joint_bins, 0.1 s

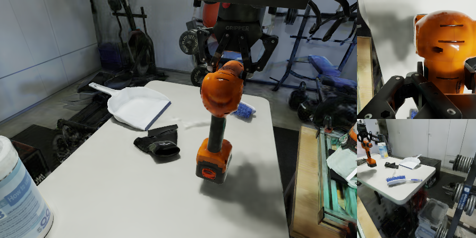R joints -51 -36 75 -105 34 94 101, 397 372 278, 0 0 -100, 99 11 0, 52. Camera 303 751 437, 39 -73 -55, -87 -49 4

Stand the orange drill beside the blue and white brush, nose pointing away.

128 128 129 128 128 128 128 36
